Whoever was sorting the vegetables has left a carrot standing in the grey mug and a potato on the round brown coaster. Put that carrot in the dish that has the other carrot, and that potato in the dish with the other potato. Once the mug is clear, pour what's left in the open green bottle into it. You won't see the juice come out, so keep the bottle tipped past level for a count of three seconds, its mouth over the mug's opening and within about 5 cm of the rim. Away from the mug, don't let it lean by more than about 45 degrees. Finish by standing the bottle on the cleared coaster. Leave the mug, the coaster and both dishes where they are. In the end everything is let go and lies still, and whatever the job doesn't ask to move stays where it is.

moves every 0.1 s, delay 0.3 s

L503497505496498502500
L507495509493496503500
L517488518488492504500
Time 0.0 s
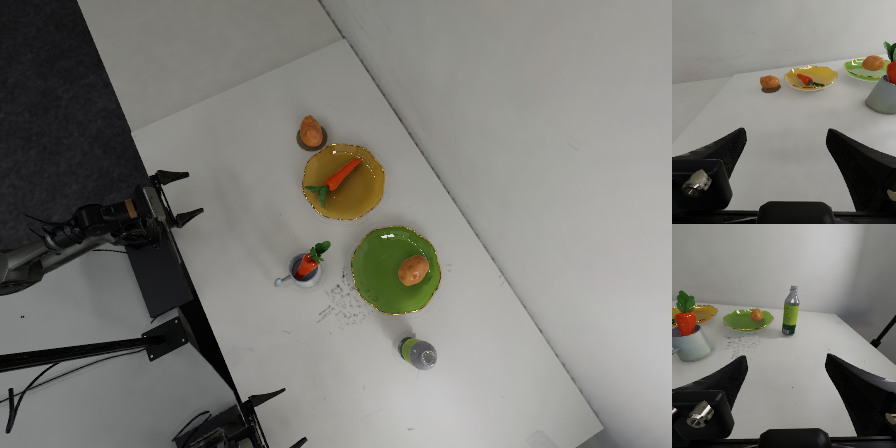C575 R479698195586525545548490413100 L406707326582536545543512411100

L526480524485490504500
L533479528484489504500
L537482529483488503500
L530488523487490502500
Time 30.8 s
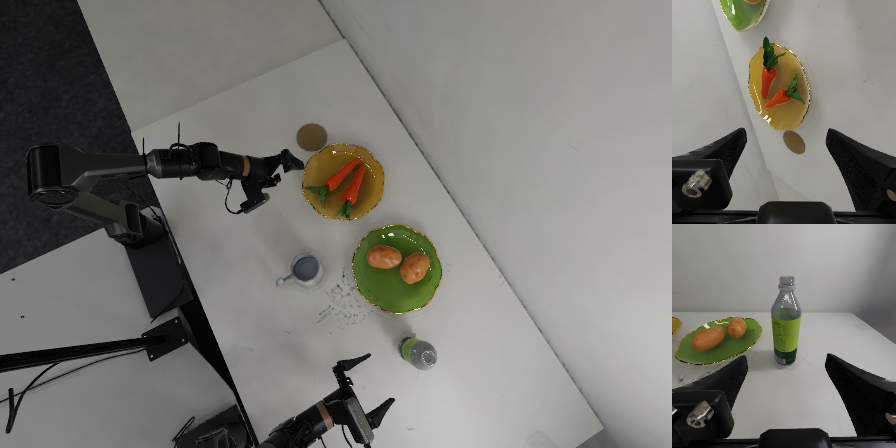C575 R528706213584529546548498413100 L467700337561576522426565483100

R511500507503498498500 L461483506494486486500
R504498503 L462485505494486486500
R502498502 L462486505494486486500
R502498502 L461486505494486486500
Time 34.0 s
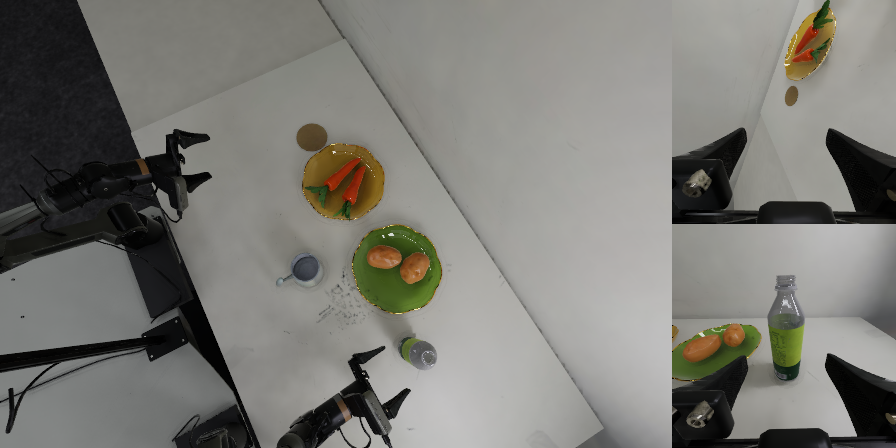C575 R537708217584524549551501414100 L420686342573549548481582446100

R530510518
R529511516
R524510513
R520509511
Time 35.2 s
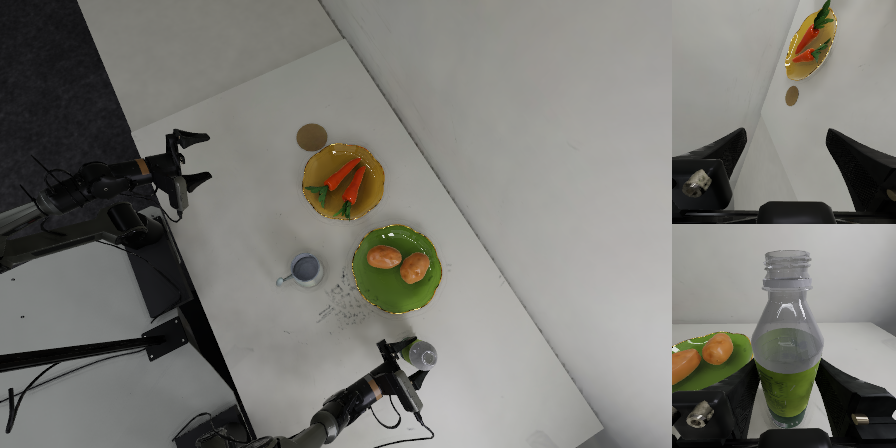C575 R554711226584523549550501414062 L420686342573549548481582446100

R495485502
R492475503
R490465504
R492472502
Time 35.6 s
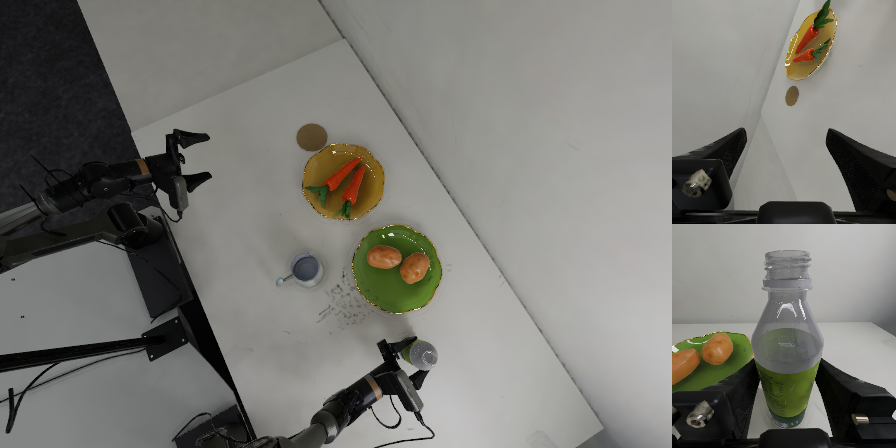C575 R554711226584524549550500414062 L420686342573549548481582446100

R494483501
R496493499
R497495499
R497493499
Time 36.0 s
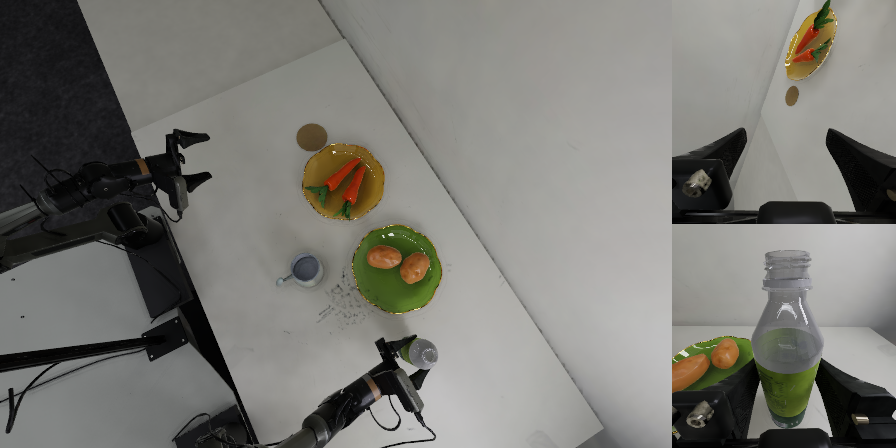C575 R552703227584525549551499414062 L420686342573549548481582446100

R498493500
R498494500
R499496500
R499497500
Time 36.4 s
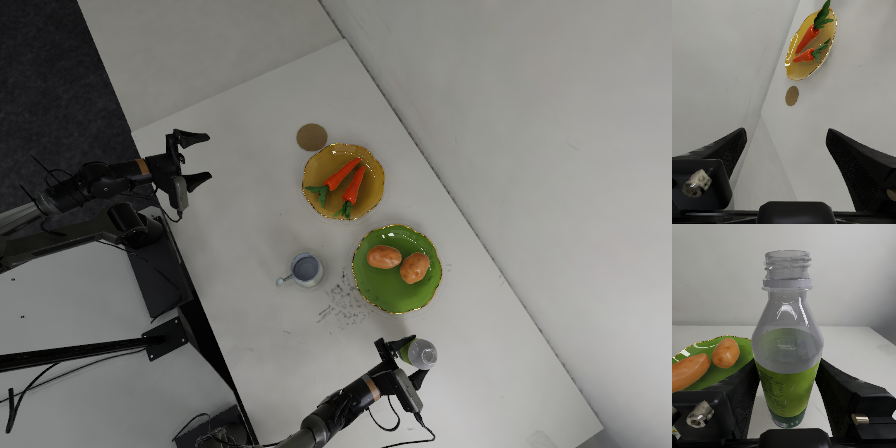C575 R551703227584526549550499414062 L420686342573549548481582446100

hold
hold
hold
R489499507498497500490
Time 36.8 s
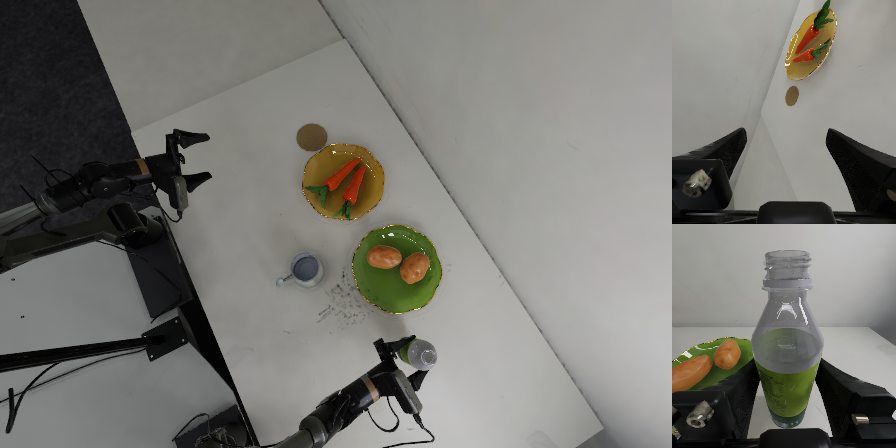C575 R551702227584525549550500414062 L420686342573549548481582446100

R477500514495494502490
R467502520493491503490
R462504522491490504490
R460506522489489504490
R471506516491491503490
R470506515490491503490
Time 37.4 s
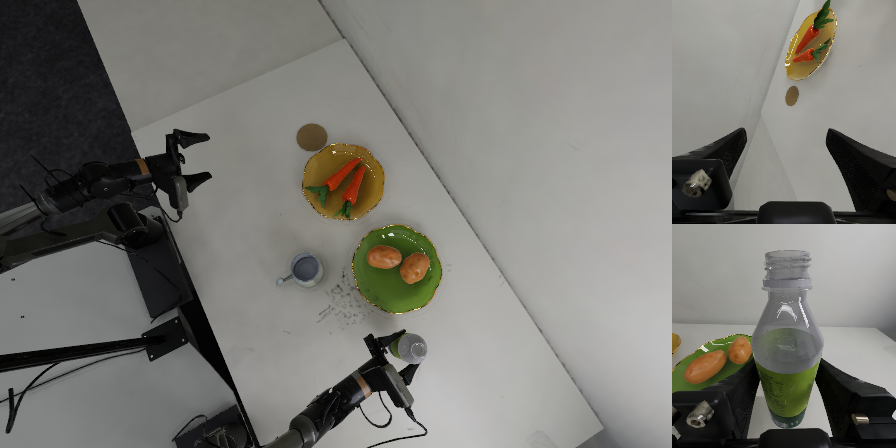C575 R544701231581527553555499416062 L420686342573549548481582446100

R467506517490490503490
R461507519489489503490
R470507516491490502490
R469507515490490503490
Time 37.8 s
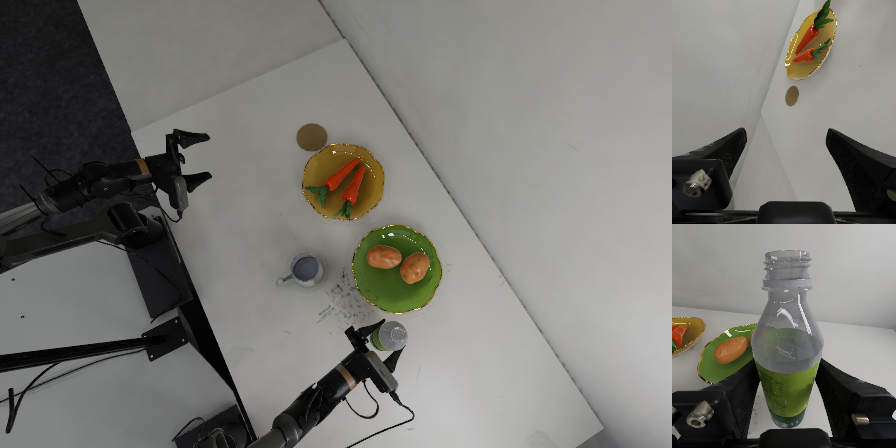C575 R533701237574534558563495422062 L420686342573549548481582446100

R466507516490490503490
R461507518489489503490
R469507514491491502490
R470508513490491503490
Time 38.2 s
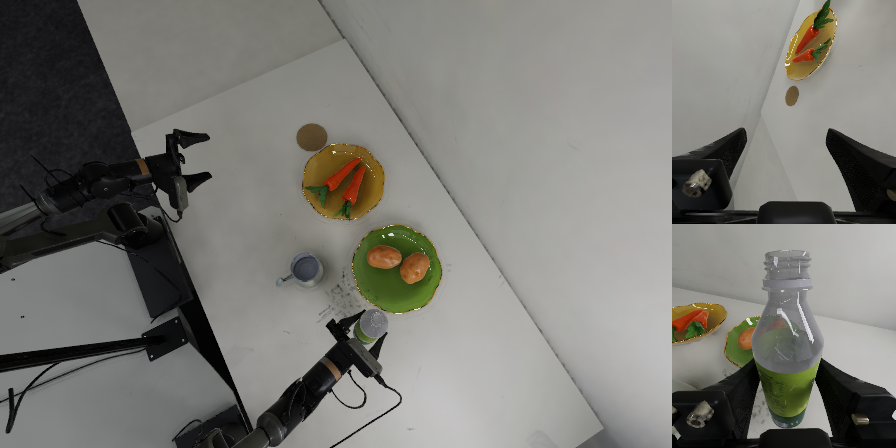C575 R523701243567541563571491430062 L420686342573549548481582446100

R467509514490490504490
R462510516489489504490
R471508512491492503490
R471509511490491503490
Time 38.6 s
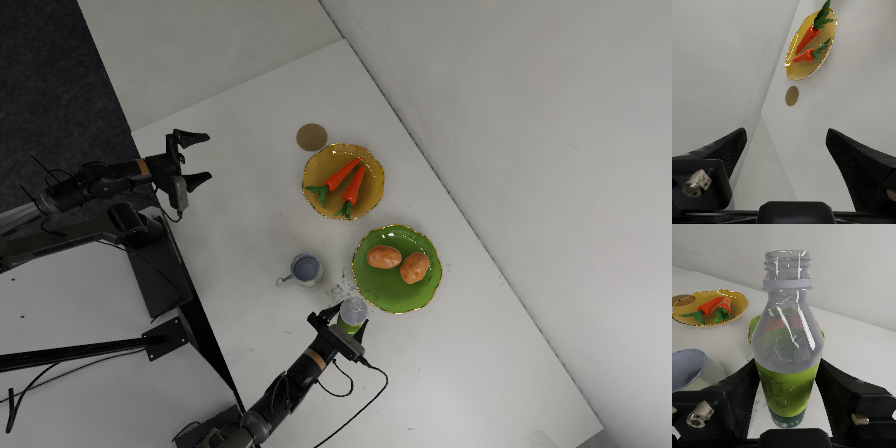C575 R511702249558548566579488439062 L420686342573549548481582446100

R468511513489490503490
R464511515488489504490
R474507512491492502490
R475508510490492501490
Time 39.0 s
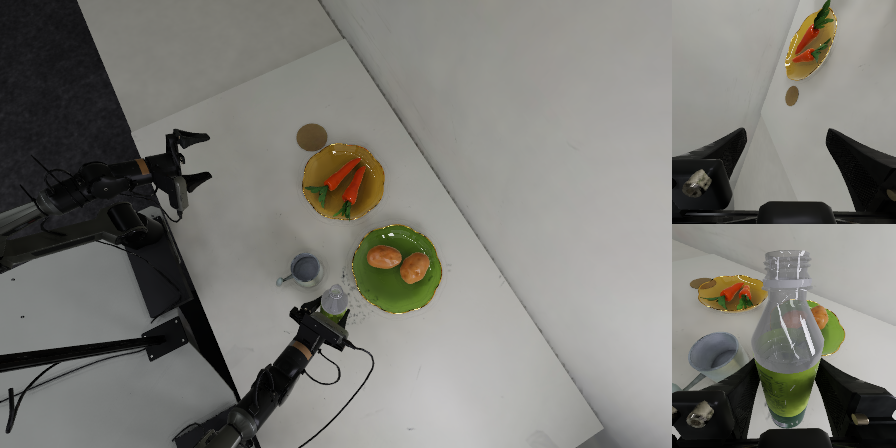C575 R500705254549556567585486449062 L420686342573549548481582446100

R471510510488490500490
R473510509488490500490
R483509504485490497490
R493509499482491494490
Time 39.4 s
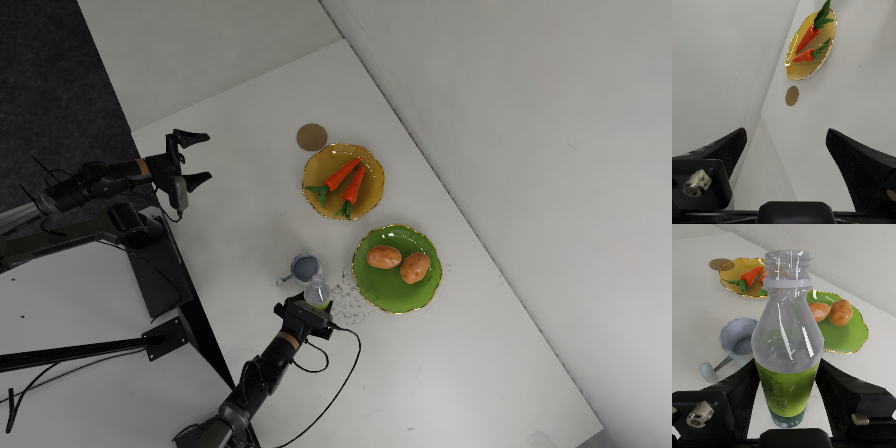C575 R490708258540564565591485461062 L420686342573549548481582446100

R503510493479491491490
R510511489476491489490
R515511487475491488490
R516509487475491488490
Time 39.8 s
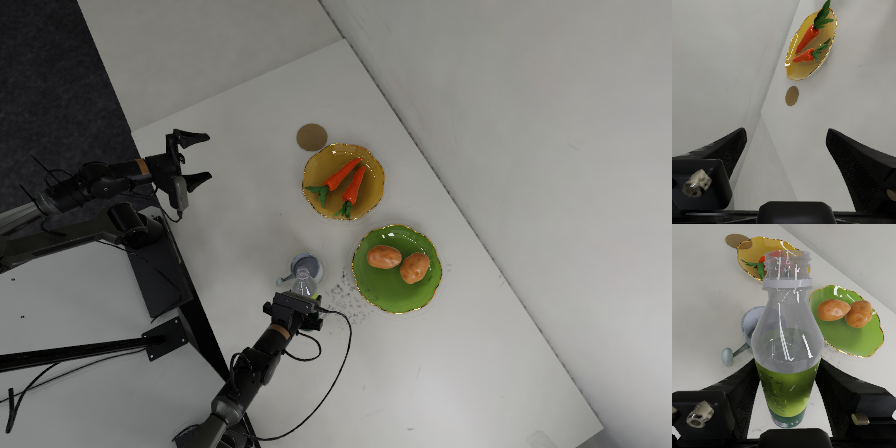C575 R483710259534572560594478474062 L420686342573549548481582446100

R517507488475490487490
R517505489476490486490
R517502490476490486490
R517500491476490485490
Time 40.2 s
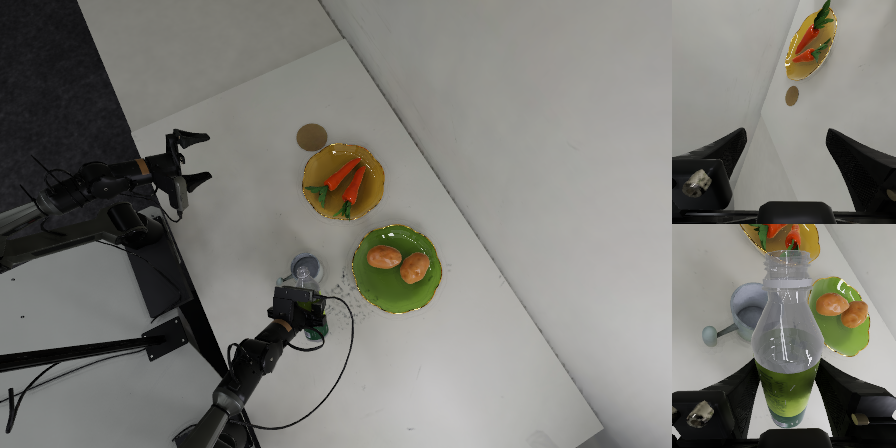C575 R487712256538581546592463489062 L420686342573549548481582446100

R517497493476490485490
R518495494477491484490
R517493495477491484490
R516492496477491483490
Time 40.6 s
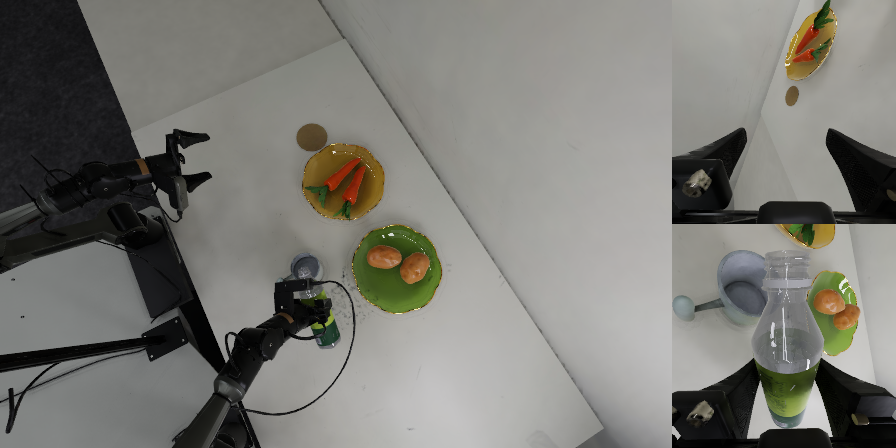C575 R491711254545583532586450509062 L420686342573549548481582446100

R515490498477491483490
R515489499477492482490
R514487500477492482490
R513486500477493481490
